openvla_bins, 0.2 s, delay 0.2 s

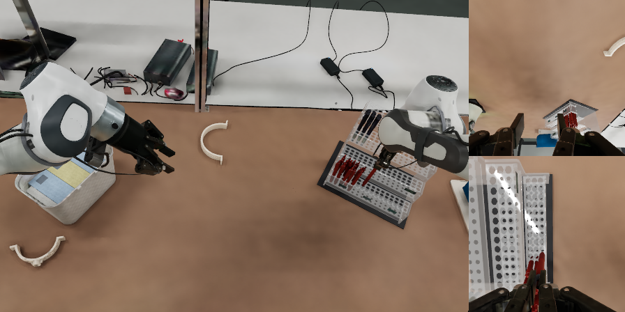R 445 28 1110, -8 57 82, -49 69 -53, 8. L -161 13 887, 57 44 70, -6 -82 57, 44. Camera 1097, 9 -57 -82

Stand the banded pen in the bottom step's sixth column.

128 128 128 128 128 128 1 128 128 128 128 128 128 128
